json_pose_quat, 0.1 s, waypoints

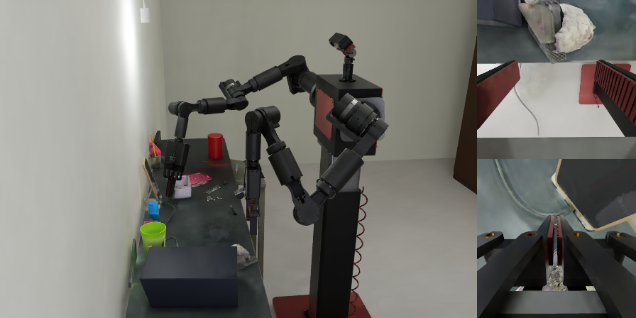R 662 0 45, 21 29 -93, 80 -60 0, 3. L 376 471 121, 1 2 -100, -1 -100 -2, 86. Camera 548 1776 839, -9 -93 -34, -100 10 0
{"right": {"position": [0.662, 0.000, 0.045], "rotation": [0.081, -0.879, -0.442, -0.161], "gripper": 0.003}, "left": {"position": [0.376, 0.471, 0.121], "rotation": [0.008, -1.000, 0.005, -0.006], "gripper": 0.086}}

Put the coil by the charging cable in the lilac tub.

{"right": {"position": [0.662, 0.000, 0.055], "rotation": [0.081, -0.880, -0.438, -0.164], "gripper": 0.000}, "left": {"position": [0.376, 0.470, 0.121], "rotation": [0.007, -1.000, 0.005, -0.006]}}
